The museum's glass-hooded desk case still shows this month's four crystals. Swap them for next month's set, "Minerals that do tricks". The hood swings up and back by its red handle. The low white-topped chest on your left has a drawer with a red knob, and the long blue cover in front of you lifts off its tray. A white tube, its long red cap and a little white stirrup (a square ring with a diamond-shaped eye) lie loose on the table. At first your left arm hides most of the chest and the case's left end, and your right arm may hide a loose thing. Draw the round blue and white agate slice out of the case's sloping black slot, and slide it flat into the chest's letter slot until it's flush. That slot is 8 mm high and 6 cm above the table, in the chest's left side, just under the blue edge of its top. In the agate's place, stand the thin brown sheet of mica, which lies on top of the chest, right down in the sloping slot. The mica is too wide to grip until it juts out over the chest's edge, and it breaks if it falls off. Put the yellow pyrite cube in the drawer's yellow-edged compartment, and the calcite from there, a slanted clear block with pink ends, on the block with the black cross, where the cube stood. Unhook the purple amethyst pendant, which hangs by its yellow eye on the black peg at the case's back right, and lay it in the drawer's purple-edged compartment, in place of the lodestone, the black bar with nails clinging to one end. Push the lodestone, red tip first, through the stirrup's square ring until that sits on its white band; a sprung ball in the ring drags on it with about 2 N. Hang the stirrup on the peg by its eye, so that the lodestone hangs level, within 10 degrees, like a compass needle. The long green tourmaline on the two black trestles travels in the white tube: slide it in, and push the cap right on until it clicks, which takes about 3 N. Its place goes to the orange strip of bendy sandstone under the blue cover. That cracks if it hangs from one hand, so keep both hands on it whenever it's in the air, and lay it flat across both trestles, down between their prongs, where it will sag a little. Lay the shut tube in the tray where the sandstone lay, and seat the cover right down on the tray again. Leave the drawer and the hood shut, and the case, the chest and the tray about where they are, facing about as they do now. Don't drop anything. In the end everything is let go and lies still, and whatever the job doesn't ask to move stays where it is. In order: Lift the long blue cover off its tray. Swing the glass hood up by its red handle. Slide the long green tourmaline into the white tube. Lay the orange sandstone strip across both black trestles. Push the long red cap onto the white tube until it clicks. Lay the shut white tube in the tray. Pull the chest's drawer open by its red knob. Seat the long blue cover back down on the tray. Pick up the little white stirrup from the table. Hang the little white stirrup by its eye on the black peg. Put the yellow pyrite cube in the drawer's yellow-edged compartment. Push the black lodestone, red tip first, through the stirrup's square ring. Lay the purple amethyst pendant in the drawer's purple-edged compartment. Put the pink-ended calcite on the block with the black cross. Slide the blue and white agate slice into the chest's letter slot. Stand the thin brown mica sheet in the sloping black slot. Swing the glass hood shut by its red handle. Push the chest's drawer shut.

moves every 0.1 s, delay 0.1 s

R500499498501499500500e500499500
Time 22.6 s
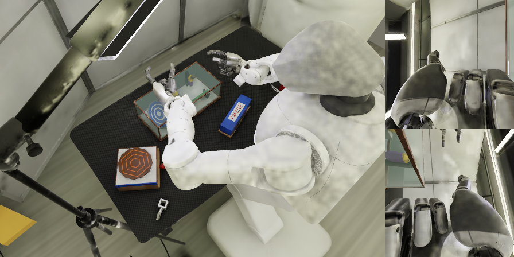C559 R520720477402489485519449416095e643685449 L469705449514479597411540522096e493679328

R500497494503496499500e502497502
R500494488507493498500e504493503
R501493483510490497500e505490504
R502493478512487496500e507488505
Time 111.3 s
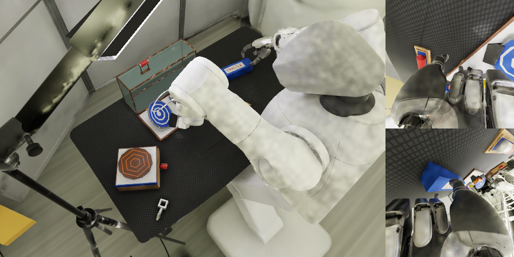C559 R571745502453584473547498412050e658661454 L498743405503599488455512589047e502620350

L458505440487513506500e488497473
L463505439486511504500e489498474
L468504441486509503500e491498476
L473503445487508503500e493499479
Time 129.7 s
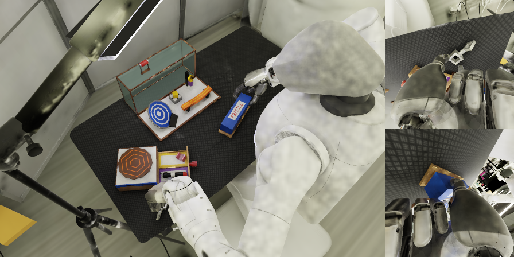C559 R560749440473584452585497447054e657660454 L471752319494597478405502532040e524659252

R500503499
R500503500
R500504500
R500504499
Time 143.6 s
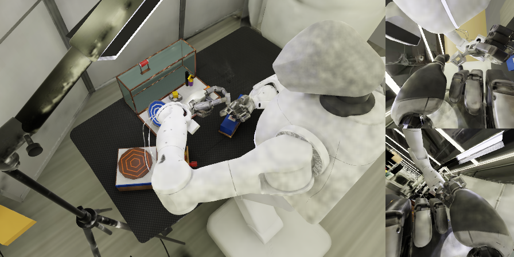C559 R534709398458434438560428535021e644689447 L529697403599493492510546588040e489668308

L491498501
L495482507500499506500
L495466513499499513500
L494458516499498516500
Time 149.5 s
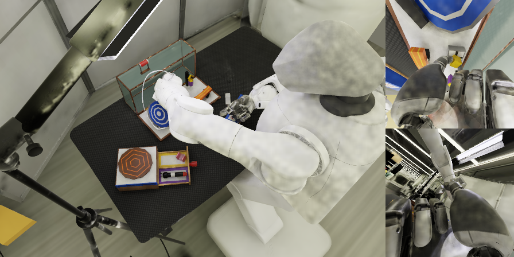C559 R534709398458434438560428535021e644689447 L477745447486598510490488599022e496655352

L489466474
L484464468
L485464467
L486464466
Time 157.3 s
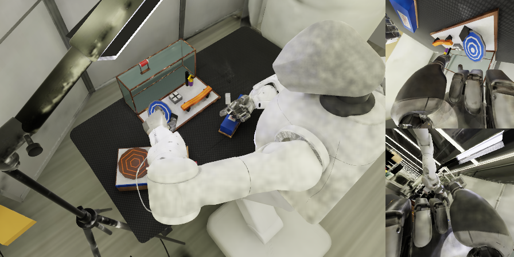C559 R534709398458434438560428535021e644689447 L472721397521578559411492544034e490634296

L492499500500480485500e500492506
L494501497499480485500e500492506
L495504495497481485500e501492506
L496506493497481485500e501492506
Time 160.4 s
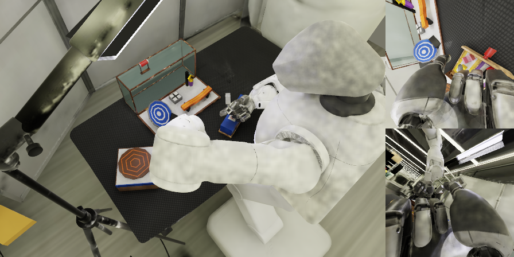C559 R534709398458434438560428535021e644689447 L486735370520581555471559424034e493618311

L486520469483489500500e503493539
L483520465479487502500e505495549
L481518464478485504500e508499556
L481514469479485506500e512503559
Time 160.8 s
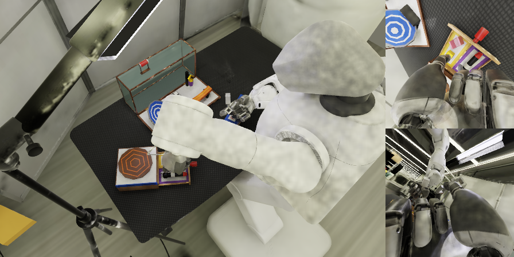C559 R534709398458434438560428535021e644689447 L478743356509594533489534406034e496617328

L484510476481487508500e516508558
L487507485484489508500e519512555
L489505493487491508500e520514549
L493504499490493508500e519514540
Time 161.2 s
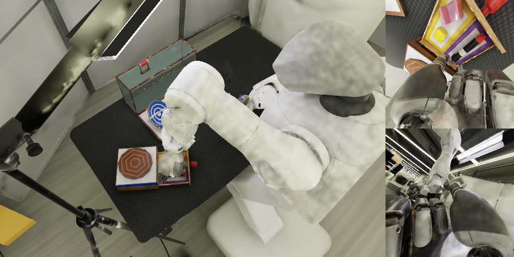C559 R534709398458434438560428535021e644689447 L473747349495599511503511401034e501620348

L497503502493495506500e516512529
L499502502496498503500e510508517
Le504503506
hold
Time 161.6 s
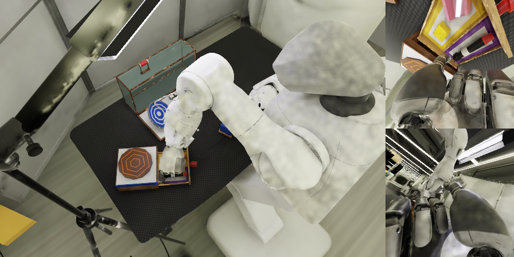C559 R534709398458434438560428535021e644689447 L471748349488599502508503400034e507624359

hold
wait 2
L499502500
L499503499500499500500
L500503499
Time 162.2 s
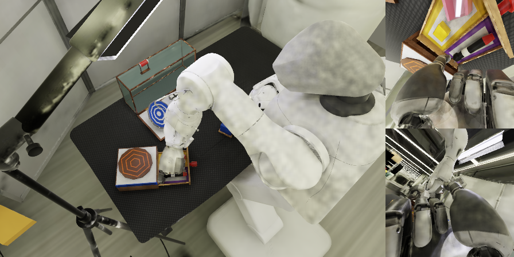C559 R534709398458434438560428535021e644689447 L471748349488599502509503400034e507625360

L500503499500499500500e507504510
L500504499e508505511
L499503500
L499502500
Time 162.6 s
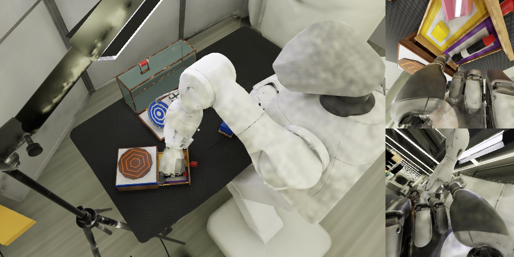C559 R534709398458434438560428535021e644689447 L471750349488599502510503401034e509627362

L500503500
L500504500
L500504500
L500503500
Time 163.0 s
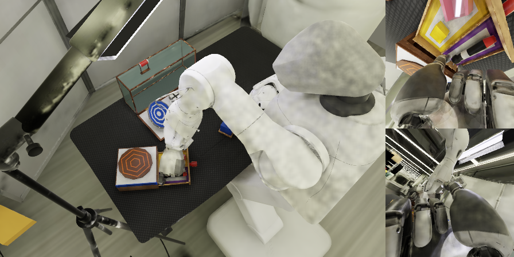C559 R534709398458434438560428535021e644689447 L471751349488599502510503401034e508628363

L500503500
L500504500
L500504500
L500503500
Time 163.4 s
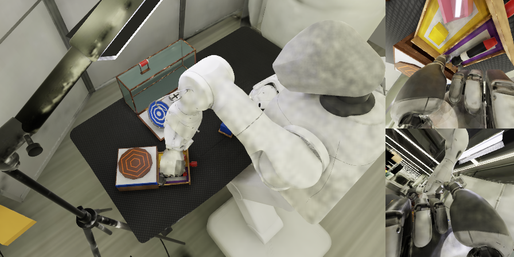C559 R534709398458434438560428535021e644689447 L471753349488599502510503401034e508629363

L500502500
hold
hold
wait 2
L500500500500499500465
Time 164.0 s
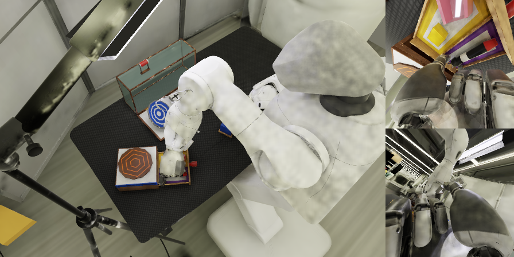C559 R534709398458434438560428535021e644689447 L471753349488599502510503401034e508630363

L500500500500499500465
L500500500500500500481
L500500500500500500481
L500500500500500500481
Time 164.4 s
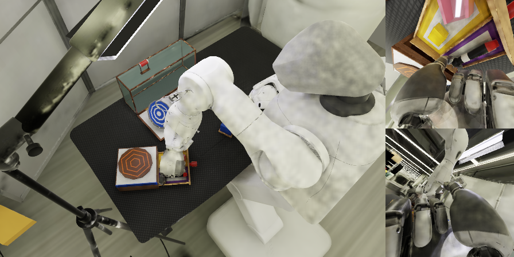C559 R534709398458434438560428535020e644689447 L471753349488599502510503401022e508629363

L500484500
L500468500
L498479502
L499495501
hold
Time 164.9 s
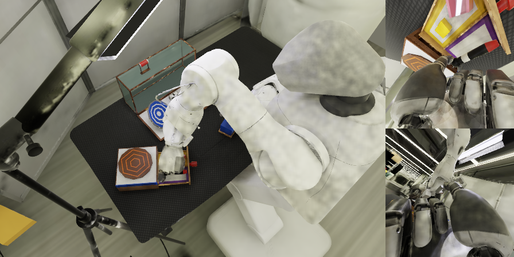C559 R534709398458434438560428535020e644689447 L471746349488599502510503401022e510623362

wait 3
R501501498502499500490e500498501
R502505495508496499490e497492505
R503511493516493497490e494483509
R505517494523491496490e492476512
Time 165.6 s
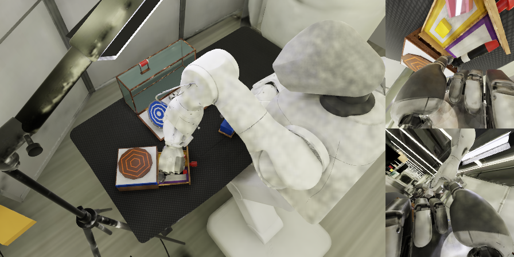C559 R535711396460441430557424531020e643686448 L471746349488599502510503401022e510623362

R508523500529489496490e491469514
R511528509534488495490e491463514
R513531522537490494490e493458513
R515531537539492494490e495454511
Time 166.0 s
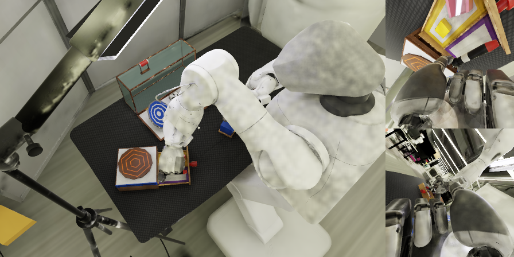C559 R539723398471482406548413502020e639672454 L471746349488599502510503401022e510623362

R516527550540493493490e498454508
R516520560538495493490e501456504
R515513565536497495490e503458501
R514505563531499496490e504463499
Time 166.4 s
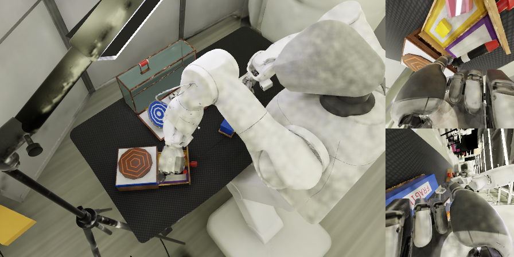C559 R546734421481540410542421456020e639653457 L471746349488599502510503401022e510623362

R513499556525500496490e505469498
R510496544519500497490e505478497
R505496526511500499490e503487498
R502498510504500500490e501495499
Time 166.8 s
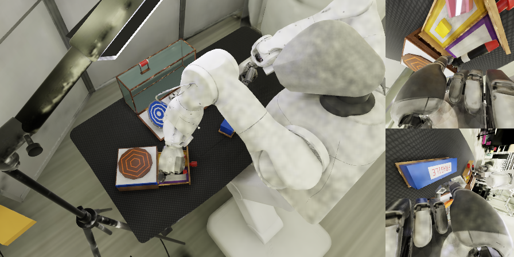C559 R552734443484570430538439431020e641642456 L471746349488599502510503401022e510623362

R500500502
hold
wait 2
L503499516505500500490e497495493
L511491551515500498490e490484478
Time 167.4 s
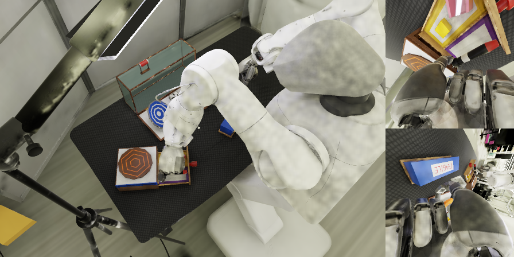C559 R552734443484570430539439430020e641641456 L471746350488599503510505401022e510622361

L514478577522501498490e486477466
L509475565519501499490e489482470
L503487526508500500490e495492487
L500497504
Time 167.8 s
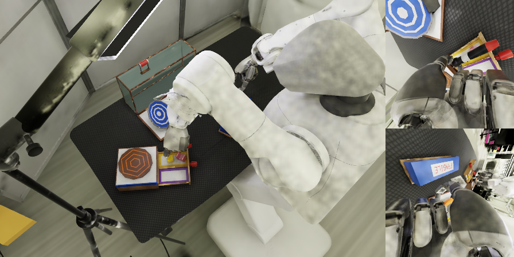C559 R552734443484570430539440430020e641641456 L475738375490596528509528405022e506615351

hold
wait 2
L510505515505502497490e499503501
L536516555516506490490e496512506
L567521597529510483490e494523512
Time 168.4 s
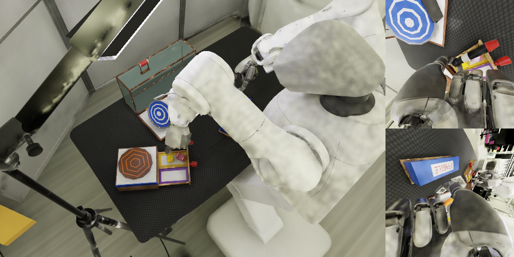C559 R552734443484570430539440430020e641641456 L482740387498592539507539408022e505618352

L588512618538509479490e494529514
L590494616539504478490e495531513
L575480594533500480490e497527511
L546481557521498487490e499517506
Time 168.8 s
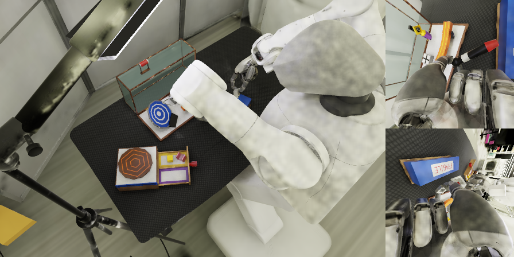C559 R552734443484570430539440430020e641641456 L515739430523559577517576437022e503628356

L517492521508499495490e499507502
L503499503
hold
hold
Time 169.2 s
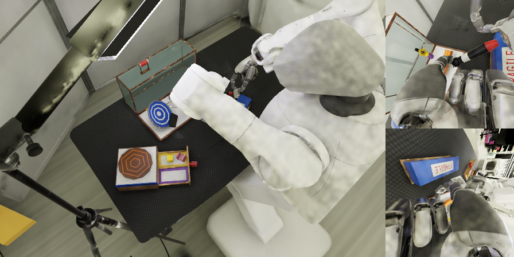C559 R552734443484570430539440430020e641641456 L522736440526547584524582447022e503631358

hold
R499500500 L501500499499499501490
R498501500 L502500498497499502490
R498501500 L502500498497500501490
R498501500 L503499499
R497501501 L503499499
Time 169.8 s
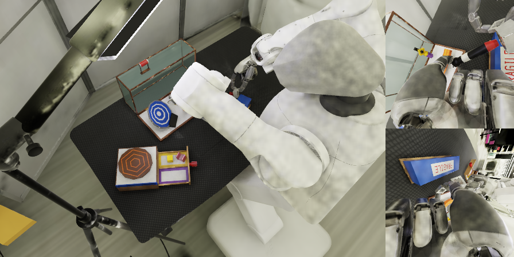C559 R551734444484570431539440430020e640641456 L523736439525550583523580445022e503630358

R496501501 L503499499
R496501500 L503499499
R497501500 L503498499
R497501500 L503498499
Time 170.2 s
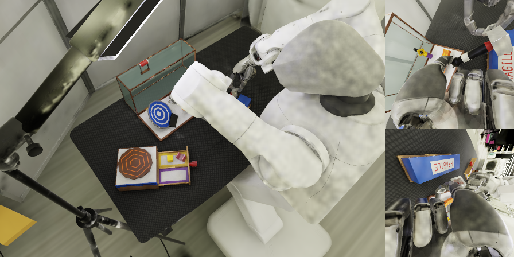C559 R549735444484570431539440430020e638641456 L525735439525550583523580445022e503630358

R497501500 L503499499
R497501500 L503499499
R497501499 L504499499
R496501500 L504499499
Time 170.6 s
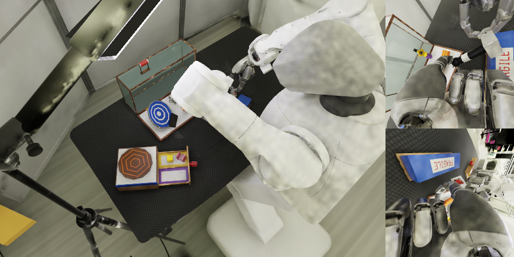C559 R548735444484570431539440430020e637642456 L526735438525550583523580445022e504630358

R496501500 L504498500
R497501500 L504498499
R497501501 L504499499
R496501501 L504499499
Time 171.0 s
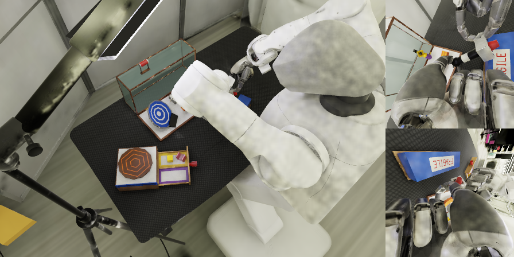C559 R547736444484570430539440430020e636642456 L527734438525550583523580445022e504629358

R497501500 L504499499
R497501501 L504498499
R496501501 L504498499
R497502500 L504499499
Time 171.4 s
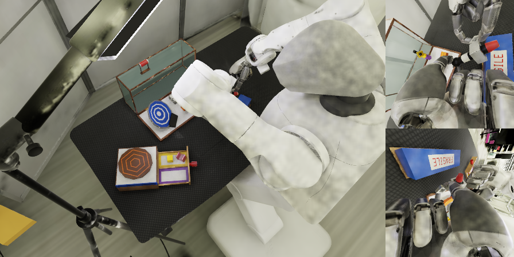C559 R545736445484570430539440430020e634643456 L528734438525550583523580445022e504629358

R497502501 L504499499
R497501501 L505499499
R497501501 L505499499
R497501501 L504498499
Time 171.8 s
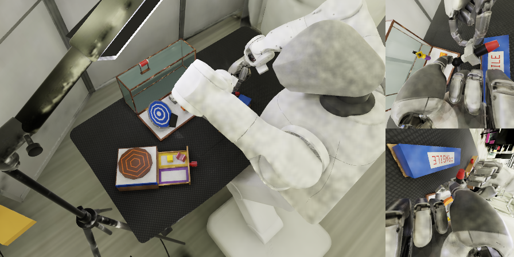C559 R544737445484570430539440430020e633643456 L530733438525550583523580445022e504628358

R497501500 L504498499
R497502501 L504499499
R498501501 L502500499
L501500500
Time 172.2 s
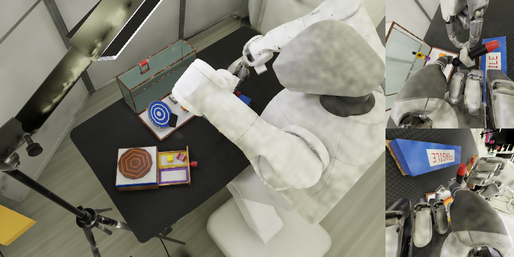C559 R543737445484570430539440430020e632644456 L531733437525550583523580445022e504628358

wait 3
L501500499500500500519
L501500500500500501519
L500500500500500500515
hold
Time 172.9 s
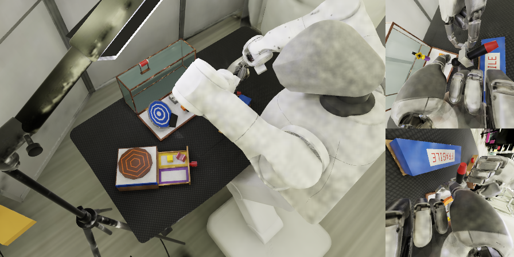C559 R543737445484570430539440430020e631644456 L531733437525550583523580445035e504628358

hold
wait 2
L497494490
L494488480
L495472487
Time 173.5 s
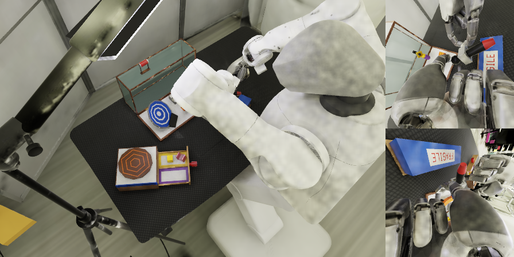C559 R543737445484570430539440430020e631644456 L530730433525550583523580445036e504624355

L497459495
L499452499
L500451500
L500471501
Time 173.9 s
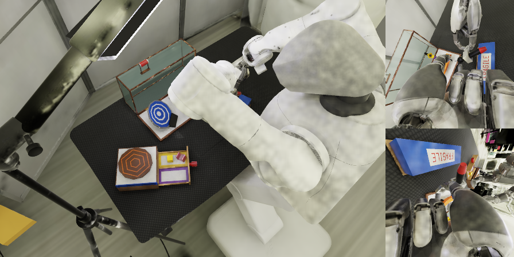C559 R543737445484570430539440430020e631644456 L530711432525550583522580445036e503615347

L499493500
hold
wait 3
L503500503501499499500e499503501
L510501509503498494500e494511502
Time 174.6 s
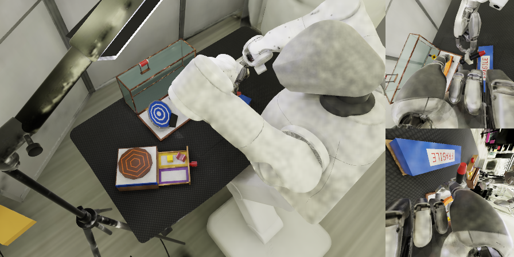C559 R543737445484570430539440430020e631644456 L530709432525549583523581445036e503613345

L517502518506496488500e487523503
L519501525508493483500e482533502
L516499529510489480500e480542500
L507498531511485477500e480549496
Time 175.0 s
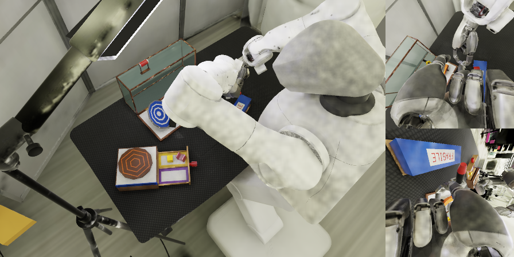C559 R543737445484570430539440430020e631644456 L537709441526535590543579456036e498624345

L494500530511480476500e481553491
L478504526510476476500e484556487
L462509519507474478500e488554482
L450516511505472480500e492551479
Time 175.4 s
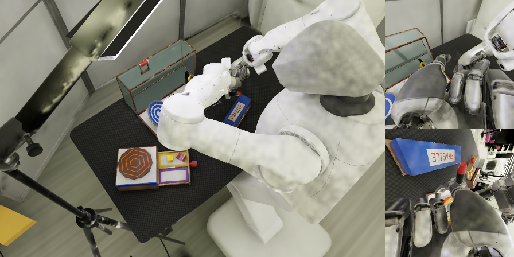C559 R543737445484570430539440430020e631644456 L528709454500512599580559493036e491648340

L444524502503472482500e496546477
L443528493501474485500e499539477
L448528488499477489500e500530479
L460524487498482493500e501521484
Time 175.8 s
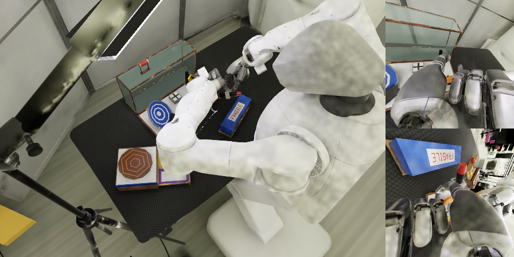C559 R543737445484570430539440430020e631644456 L507718453468512594588542524036e489664332

L476515491499490496500e501512490
L491506496500497498500e500504496
hold
hold
